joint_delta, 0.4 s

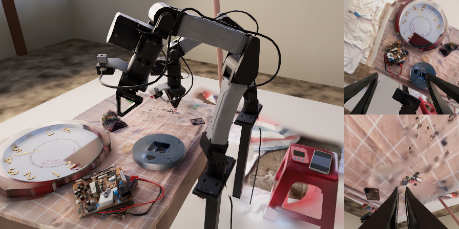R joints 29 108 79 -62 0 -22, 299 -63 56, -1 0 -100, 77 -64 -1, 17. L joints 41 77 97 -84 6 11, 222 394 296, 41 20 -89, 47 -88 2, 98. Camera -200 939 644, 39 -77 -50, -89 -45 -1

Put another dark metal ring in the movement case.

R472545577469504699499
